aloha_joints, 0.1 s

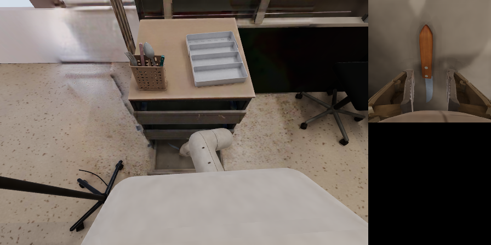R joints 16 85 21 78 -124 12 -104, 610 16 106, 27 24 -93, -86 49 -12, 49. Camera 171 29 1454, 46 -3 -89, -6 -100 0
[0.275, 1.478, 0.360, 1.368, -2.157, 0.217, -1.819, 0.28]

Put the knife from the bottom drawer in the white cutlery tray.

[0.282, 1.495, 0.356, 1.348, -2.158, 0.213, -1.820, 0.27]
